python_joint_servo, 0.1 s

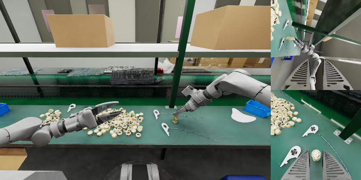R joints -42 -63 -39 -98 37 -58 43, 361 -262 89, 39 40 -83, 71 -70 0, 43. L joints 56 70 55 -80 -138 64 -47, 213 118 239, 31 -93 19, 17 25 95, 45. Base. Camera -242 26 576, 89 0 -46, 0 -100 0
right.servo_j([-0.727, -1.106, -0.687, -1.708, 0.646, -1.007, 0.743])
right.gripper.move(0.043)
left.servo_j([0.981, 1.222, 0.966, -1.394, -2.405, 1.125, -0.822])
left.gripper.move(0.045)
base.move(0.000, 0.000, 0.000)

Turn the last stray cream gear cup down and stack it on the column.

right.servo_j([-0.718, -1.109, -0.687, -1.712, 0.646, -1.019, 0.750])
right.gripper.move(0.044)
left.gripper.move(0.046)
base.move(0.000, 0.000, -0.001)
